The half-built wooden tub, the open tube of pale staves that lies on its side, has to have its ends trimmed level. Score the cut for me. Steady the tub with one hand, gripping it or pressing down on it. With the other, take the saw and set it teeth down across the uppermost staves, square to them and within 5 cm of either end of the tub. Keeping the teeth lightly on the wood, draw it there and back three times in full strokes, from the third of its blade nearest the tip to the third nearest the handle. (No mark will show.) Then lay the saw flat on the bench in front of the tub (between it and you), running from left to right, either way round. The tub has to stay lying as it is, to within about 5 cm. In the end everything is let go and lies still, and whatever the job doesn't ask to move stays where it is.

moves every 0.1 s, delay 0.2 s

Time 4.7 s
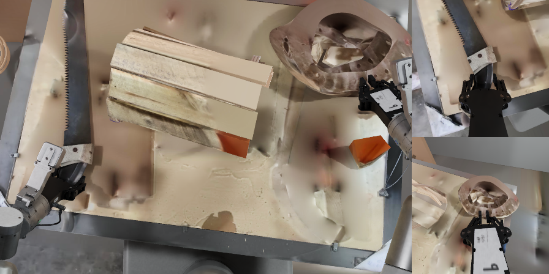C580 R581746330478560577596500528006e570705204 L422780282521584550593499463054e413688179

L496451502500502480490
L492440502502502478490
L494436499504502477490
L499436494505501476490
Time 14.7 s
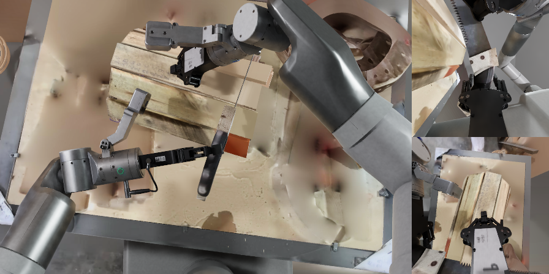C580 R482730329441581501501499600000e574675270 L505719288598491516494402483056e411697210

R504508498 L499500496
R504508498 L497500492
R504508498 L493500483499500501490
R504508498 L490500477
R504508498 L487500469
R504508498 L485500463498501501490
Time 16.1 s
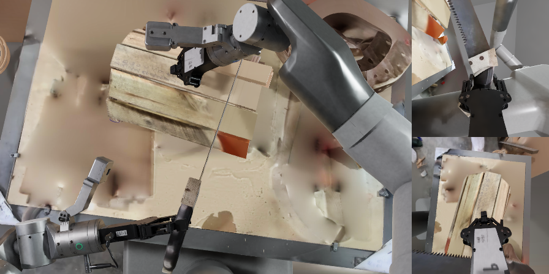C580 R482730329441581501501499600000e574675270 L489712253598491516494402483055e393675185

R504508498 L491500475
R504508498 L492500479499501500490
R504508498 L495501486
R504508498 L497502491
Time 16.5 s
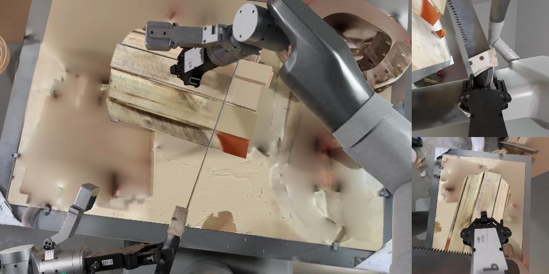C580 R482730329442581501501499600000e574675270 L485711242598491515494402483055e389666181

R504508498 L498502495
R504508498 L499502497
R504508498 L500503497
R504508498 L500503497
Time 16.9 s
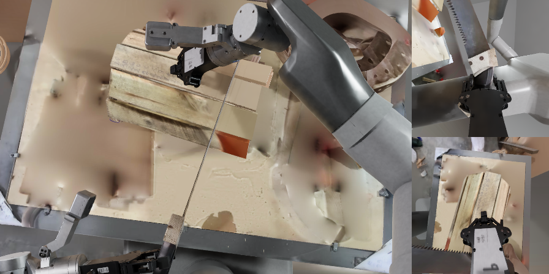C580 R482730329442581501501499600000e574675270 L483710240598491515494402483055e388663180

R504508498 L500503498
R504508498 L500503498
R504508498 L500502498
R504508498 L500502498
R504508498 L500502498
R504508498 L500502498
R504508498 L500502498
R504508498 L500502499
R504508498
R504508498
R504508498
R504508498
R504508498 L499499500
R504508498 L500496500
R504508498 L500488501
R504508498 L500481502501501499490
R504508498 L500482504502505498490
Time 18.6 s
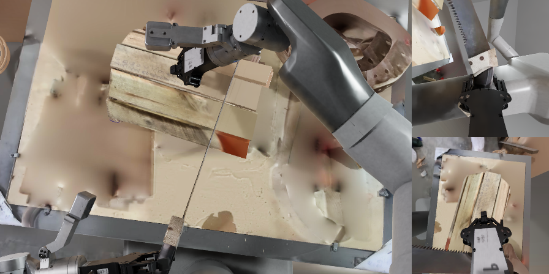C580 R482730329442581501501499600000e574675270 L483710239599492515495401484055e387662180

R504508498 L501484507503507497490
R504508498 L501488510504507497490
R504508498 L501492509504506497490
R504508498 L501493508504504497490
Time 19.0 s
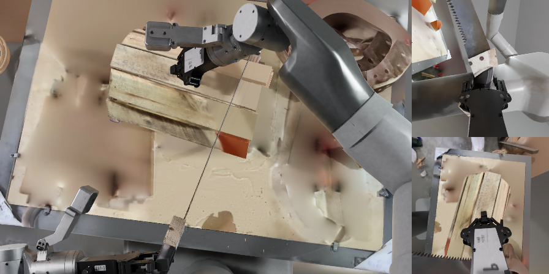C580 R482730329442581501501499600000e574675270 L483707239599493507494401485055e385662183

R504508498 L501492507503502497490
R504508498 L501492505503500497490e497500507
R504508498 L501492504502499498490e497499505
R504508498 L501492504
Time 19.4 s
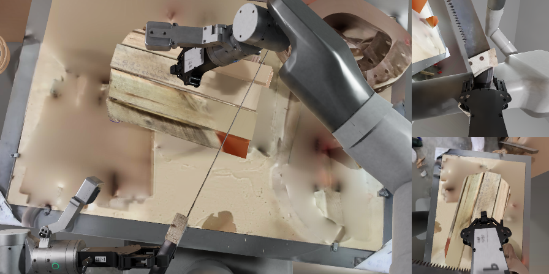C580 R482730329442581501501499600000e574675270 L483707241600492501492402484055e385665187

R504508498 L501490504502500497490
R504508498 L501493503502500498490
R504508498 L501497502
R504508498
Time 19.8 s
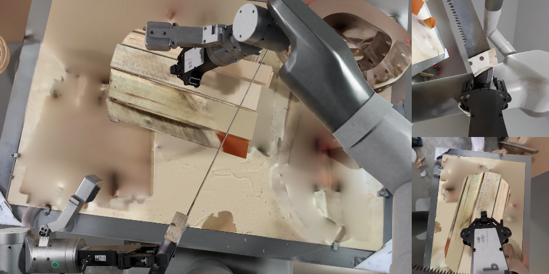C580 R482730329442581501501499600000e574675270 L484706241600490501490402483055e385664188

R504508498
R504508498
R504508498
R504508498
R504508498
R504508498
R504508498 L500501500
R504508498 L500502499499500499490
R504508498 L499506498
R504508498 L499508498498501500490
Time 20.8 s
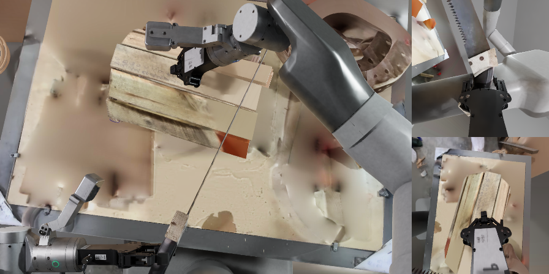C580 R482730329442581501501499600000e574675270 L484705242599490501490402483055e385664188

R504508498 L500509498
R504508498 L500509498498501500490
R504508498 L500508498497500500490
R504508498 L499507499e498500505
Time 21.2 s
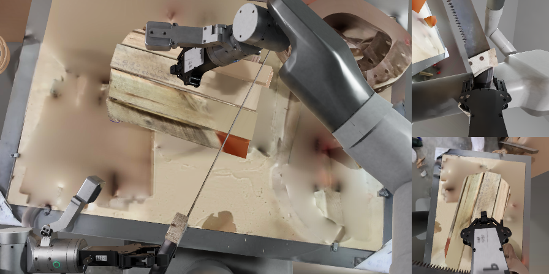C580 R482730329442581501501499600000e574675270 L483708241599490500490402485055e385666189

R504508498 L499505499e497498506
R504508498 L499506499
R504508498e504497501 L499505499
R504508498e504497501 L499504499
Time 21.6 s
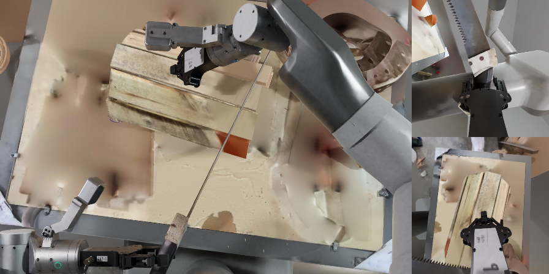C580 R482730329442581501501499600000e574675270 L483710241599489501489402486055e385666190

R504508498 L500504499
R504508498 L500504499
R504508498 L499504499
R504508498 L499504499
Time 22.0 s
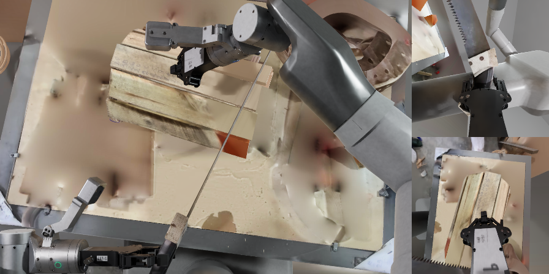C580 R482730329442581501501499600000e574674270 L483710241599489501489402486055e385666190

R504508498 L500504499
R504508498 L500503499
R504508498 L500502499
R504508498 L499502499
R504508498 L499502499
R504508498
R504508498
R504508498
R504508498
R504507498 L502500503
R504507498 L503500507
R504508498 L507500516
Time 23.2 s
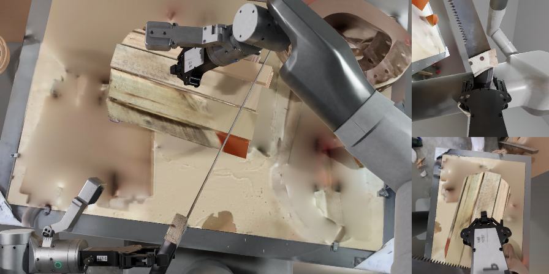C580 R482730329441581501501499600000e574674270 L483711241599490501490401487055e385667190

R504508498 L509499523
R504508498 L512498528
R504508498 L513497531
R504508498 L513497532
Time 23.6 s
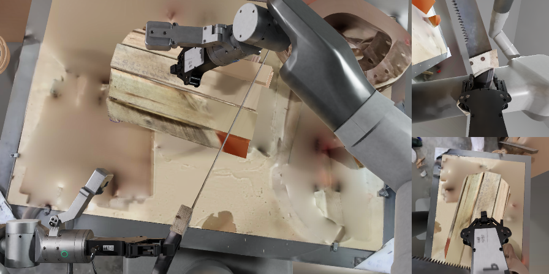C580 R482730329442581501501499600000e574674270 L486712246600491500491401489056e387671192

R504508498 L513496532502499498490
R504508498 L513496532502499498490
R504508498 L513496531502499498490
R504508497 L513497531502499498490
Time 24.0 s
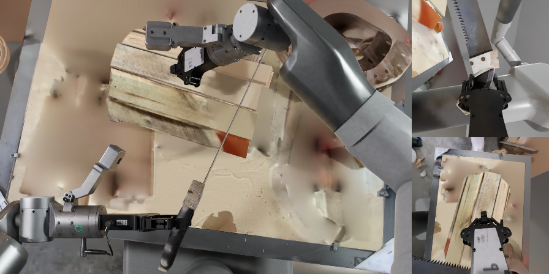C580 R482730329441581501501499600000e574674270 L491714256600492500492401489057e393680197

R504508497 L514497531502499498490
R504508497 L514497532
R504508497 L513497531e510512527
R504508497 L513497531e508510529
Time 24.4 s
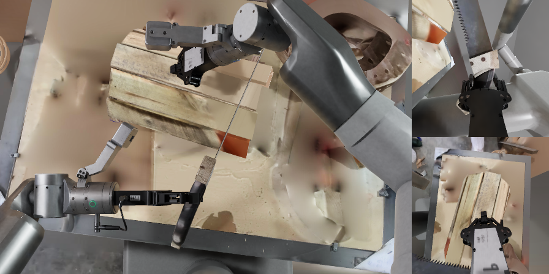C580 R482730329441581502501499600000e574674270 L496716267600492500492401489057e398688204

R504508497 L513497531
R504508497 L514497531
R504508497 L514497530
R504508497 L512497527
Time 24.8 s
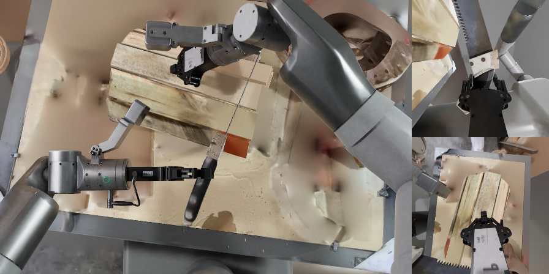C580 R482730329441581502501499600000e574674270 L501717278600492500492401489057e403692213

R504508497 L510497524501500499490e506502526
R504508497 L507497517e500498521
R504508497 L504497511
R504508497 L502496506
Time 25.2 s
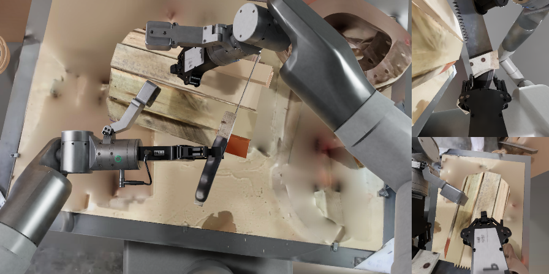C580 R482730329441581502501499600000e574674270 L505718286600491500492401489056e407695221

R504508497 L501496504
R504508497 L501496503
R504508497 L501496503
R504508497 L501495503
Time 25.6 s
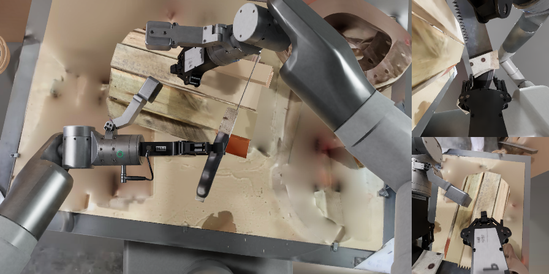C580 R482730329441581502501499600000e574674270 L506719288600492500492401489056e407694224

R504508497 L502495503
R504508497 L501496503
R504508497 L501496502
R504508497 L501496502
R504508497 L501496501
R504508497 L501496501
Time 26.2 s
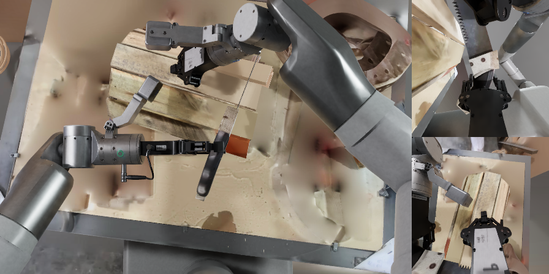C580 R482730329441581502501499600000e574674270 L506719288600492500492401489056e407694224

R504508497 L500497500
R504508497 L500497500
R504508497
R504508497
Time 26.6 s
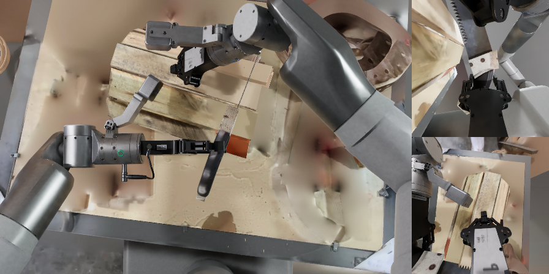C580 R482730329441581502501499600000e574674270 L506718288600491500491401488055e407694224

R504508497
R504508497
R504508497
R504508497
R504508497 L499501496
R504508497 L498501492
R504508497 L494500483499501501490
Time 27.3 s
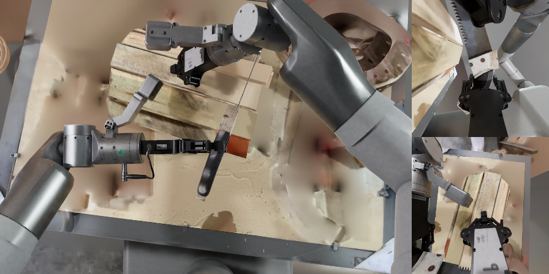C580 R482730329441581502501499600000e574674270 L506718288600491500491401488055e407694223

R504508497 L491498476
R504508497 L487498465498502501490e475483481
R504508497 L484497457498503501490e471478478
R504508497 L480496448498504502490
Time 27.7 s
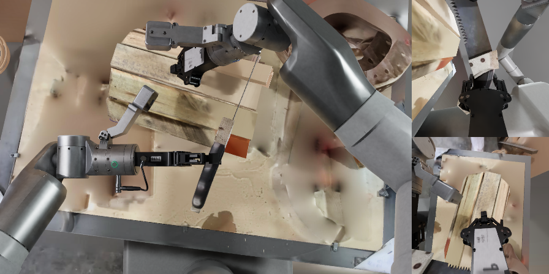C580 R482730329441581502501499600000e574674270 L503716281600491500491401489055e402691218

R504508497 L479494443498504501490
R504508498 L478494444498503501490
R504508498 L478495447498503501490
R504508498 L480497455498503501490
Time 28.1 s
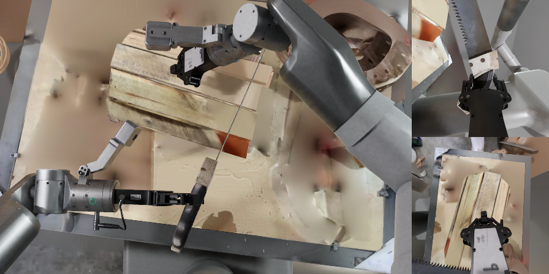C580 R482730329441581501501499600000e574674270 L495713262599491496491401490056e390681209

R504508498 L481498462498503501490
R504508498 L485499472
R504508498 L488500478
R504508498 L493500485
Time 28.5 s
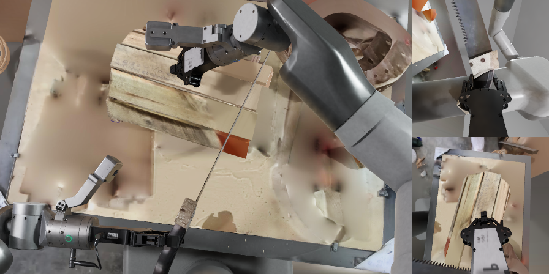C580 R482730329441581501501499600000e574674270 L487710246599491493490401492056e382668203

R504508498 L495501490
R504508498 L498502495
R504508498 L499502498
R504508498 L500502498
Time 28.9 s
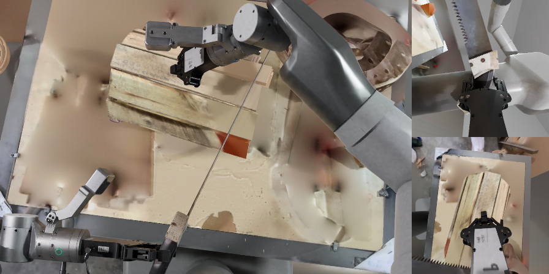C580 R482730329441581501501499600000e574674270 L484709242599491492490401492056e380663203

R504508498 L500502498
R504508498 L500503498
R504508498 L499503499
R504508498 L499503499
R504508498 L500503499
R504508498 L500502499
R504508498 L499502499
R504508498 L499502499
R504508498 L500502499
R504508498 L500502499
R504508498
R504508498
R504508498 L502501502
R504508498 L505501506500500499490
R504508498 L510500514
R504508498 L513499520501498499490
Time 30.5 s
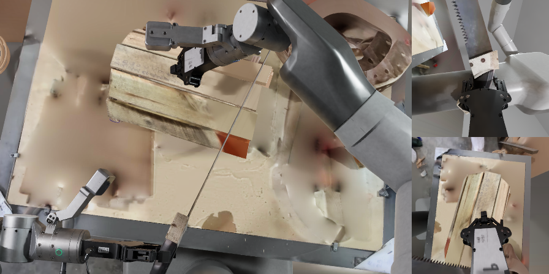C580 R482730329441581501501499600000e574674270 L484709242599491492491401493056e380664203

R504508498 L516498526501497499490
R504508498 L518497528501497498490
R504508498 L518497529501497498490
R504508498 L517496530501496497490
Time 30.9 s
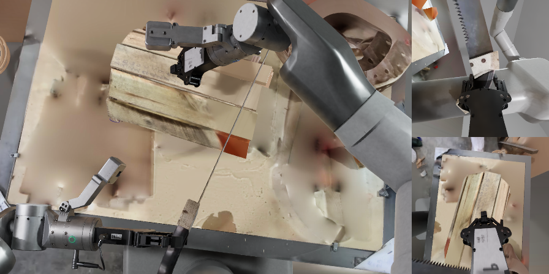C580 R482730329441581501501499600000e574674270 L490711248599492493491401494057e384671203

R504508498 L517496530501496497490
R504508497 L517496530501497498490
R504508497 L516497530501497498490
R504508497 L515497530501497498490
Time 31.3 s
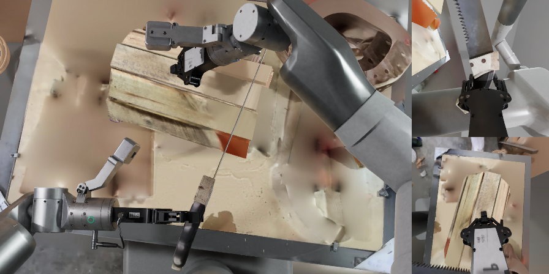C580 R482730329441581501501499600000e574674270 L497713258600491497491401494057e390680206

R504508498 L515497530501497497490
R504508497 L515497531501497497490
R504508497 L514497531501497498490
R504508497 L514497531501497498490
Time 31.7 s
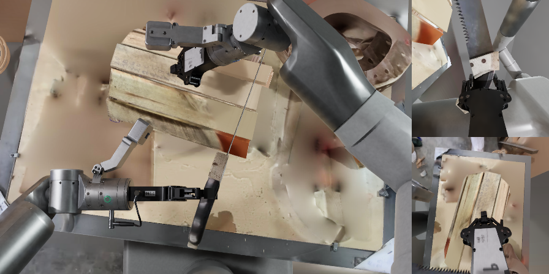C580 R482730329442581502501499600000e574674270 L503714268600490500490401495057e396687210

R504508497 L513497531501497498490
R504508497 L513497531501497498490
R504508497 L510497528501497498490
R504508497 L508497526501497498490
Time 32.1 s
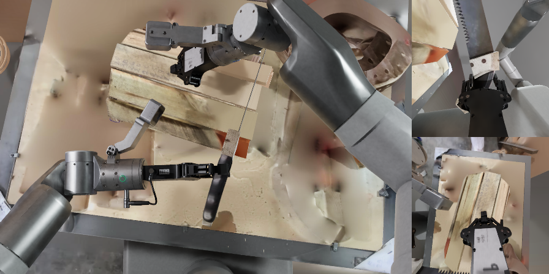C580 R482730329442581502501499600000e574674270 L508716279599490503490401495057e403692216

R504508497 L505496519501497498490
R504508497 L503496513
R504508497 L502495508e498498508
R504508497 L501494506e497497507
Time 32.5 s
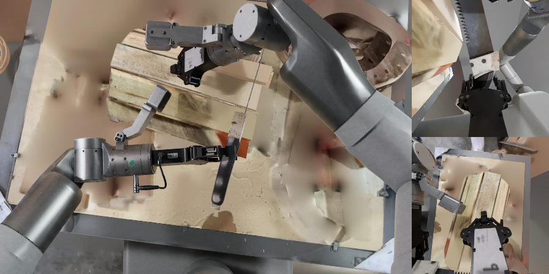C580 R482730329442581502501499600000e574674270 L511717286599489506490401496057e407695220

R504508497 L499494504
R504508497 L499494504
R504508497 L500494504
R504508497 L500494504
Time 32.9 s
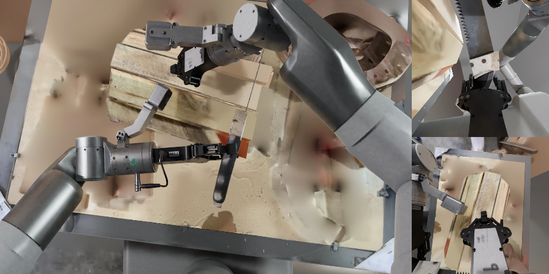C580 R482730329442581502501499600000e574674270 L512718287599489506490401496057e407694222

R504508497 L500494503
R504508497 L500495503
R504508497 L500495502
R504508497 L500496501
R504508497 L500498500
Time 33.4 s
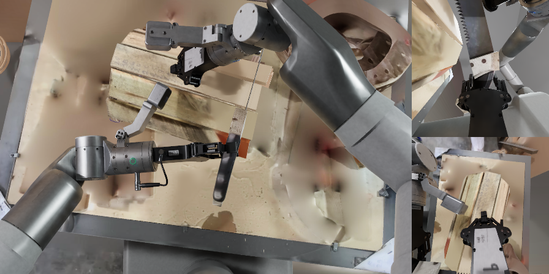C580 R482730329442581502501499600000e574674270 L512717287599489507489401495057e407694222

R504508497
R504508497
R504508497
R504508497
R504508497 L500500500499500500490
R504508497 L501500500498500501490
R504508497 L501501500497500501490
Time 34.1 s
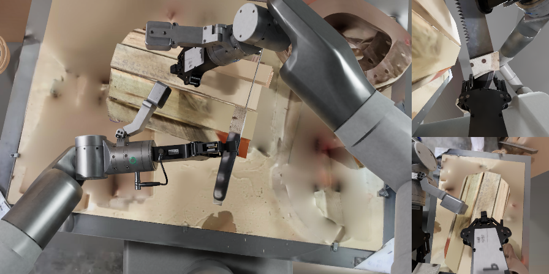C580 R482730329442581502501499600000e574674270 L512716288599488507489401495057e407694222

R504508497 L501499500497501500490
R504508497 L501500500497500501490
R504508497
R504508497 L499499496498501500490e492495502
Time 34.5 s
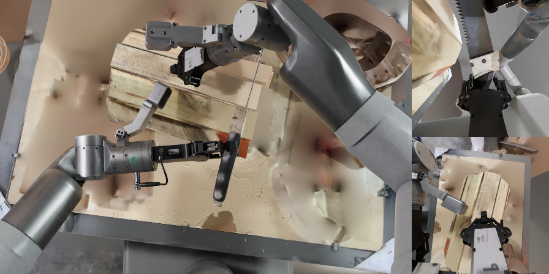C580 R482730329442581502501499600000e574674270 L512716288599490507490401498057e407694222

R504508497 L497500493e489493502
R504508497 L493498484499502502490
R504508497 L491496476499503502490
R504508498 L485494466498504502490
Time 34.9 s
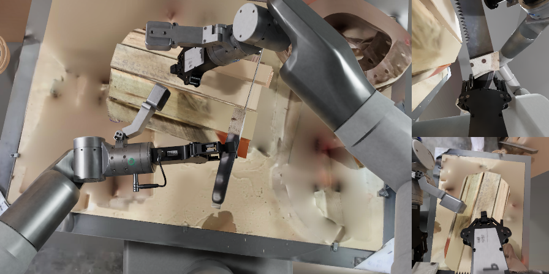C580 R482730329442581502501499600000e574674270 L511716286599490507490401500057e404692221

R504508498 L481492459497504502490
R504508498 L477489451496505503490
R504507498 L474487446496506503490
R504507498 L472487447497507503490
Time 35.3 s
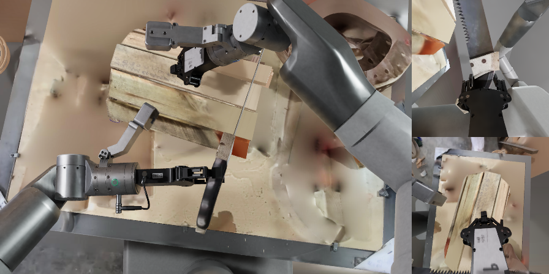C580 R482730329442581501501499600000e574674270 L504712273600492502492400502057e395685215

R504507498 L472488451497506503490
R504507498 L475490459497505503490
R504507498 L479491465497505503490
R504507498 L484493474498504502490
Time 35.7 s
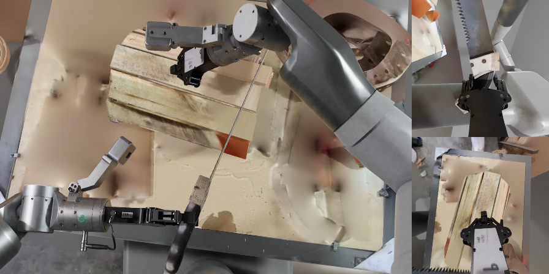C580 R482730329442581501501499600000e574674270 L493705254600494495494400505057e382669208

R504507498 L487494480498503502490
R504507498 L492497488
R504507498 L495498492
R504507498 L498500496
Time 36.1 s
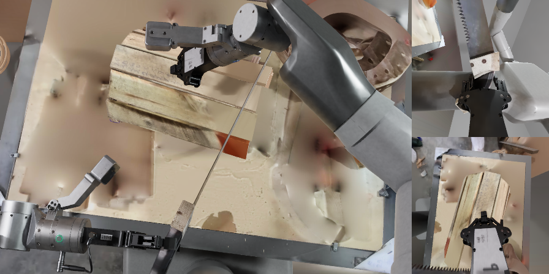C580 R482730329442581501501499600000e574674270 L486701245599495490496400507057e377657208

R504507498 L499501498
R504507498
R504507498
R504507498 L500502499
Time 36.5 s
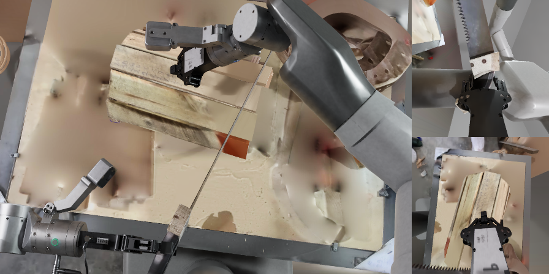C580 R482730329442581501501499600000e574674270 L485700244599495490496400507057e376654208

R504507498 L500502499
R504507498 L500502499
R504507498 L500502499
R504507498 L500502499
R504507498 L500502499
R504507498
R504507498
R504507498
R504507498 L502501502500499499490
R504507498 L505501506
R504507498 L510502513
R504507498 L513503519500498499490
R504507498 L516503524501496499490
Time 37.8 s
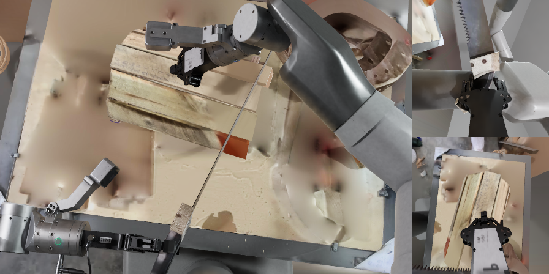C580 R482730329442581501501499600000e574674270 L487701245599495491496400508058e377657207

R504507498 L517503527501496499490
R504507498 L517503528501497498490
R504507498 L517503528501497498490
R503507498 L516503529501496498490
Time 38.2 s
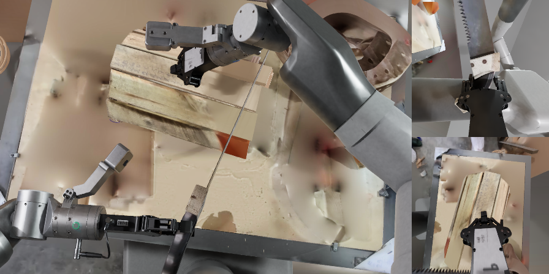C580 R482730329442581501501499600000e574674270 L493703253600495494495401509058e381667208

R503507498 L515503529501496499490
R504507498 L515503529501497499490
R504507498 L515503529501497498490
R504507498 L515503530501496498490
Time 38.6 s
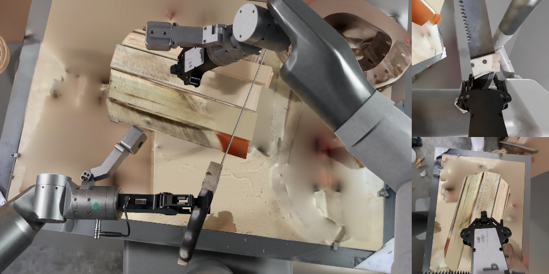C580 R482730329442581502501499600000e574674270 L500706263600494498495401510059e388677210

R504507498 L514503530501496498490
R503507498 L513503530501497498490e513513520
R503507498 L513502530501497499490e512511521
R504507498 L512503531501497499490
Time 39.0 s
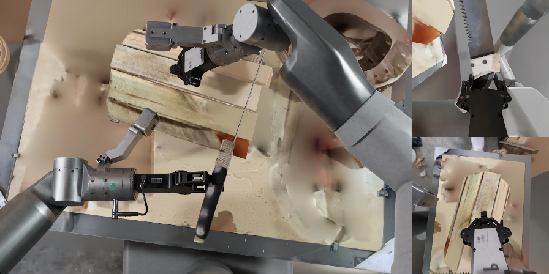C580 R482730329442581502501499600000e574674270 L506710273600493501493401510059e394685215

R504507498 L512503531501496499490
R504507498 L510502528501496499490
R503507497 L508502525501497499490
R503507497 L505500519
